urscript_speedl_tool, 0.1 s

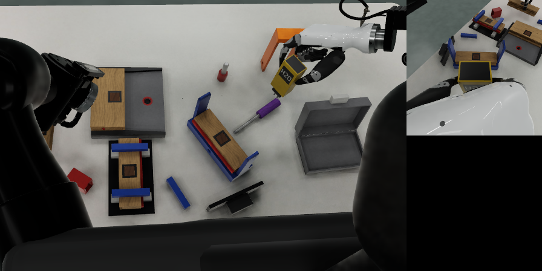R 276 681 445, -59 65 -49, -64 0 77, 39, tips -36 116 223, -30 171 204, -40 120 159, -60 125 150, -80 130 142. L -224 830 368, 15 92 36, -98 19 -5, 47, tips 36 112 225, 30 175 207, 41 123 159, 61 128 151, 82 134 144. Camera 879, 13 91 40, 99 -14 0

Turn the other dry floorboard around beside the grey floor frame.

speedl(in_tool([0.000, 0.000, 0.000, 0.00, 0.00, 0.00]), a=5) # right
rq_move(255) # right
set_thumb([0.000, 0.000, 0.000]) # right
set_index([0.000, 0.000, 0.000]) # right
set_middle([0.000, 0.000, 0.000]) # right
set_ring([0.000, 0.000, 0.000]) # right
set_little([0.000, 0.000, 0.000]) # right
speedl(in_tool([-0.013, 0.021, 0.036, -0.18, -0.15, -0.28]), a=5) # left
rq_move(255) # left
set_thumb([0.000, 0.000, 0.000]) # left
set_index([0.000, 0.000, 0.000]) # left
set_middle([0.000, 0.000, 0.000]) # left
set_ring([0.000, 0.000, 0.000]) # left
set_little([0.000, 0.000, 0.000]) # left
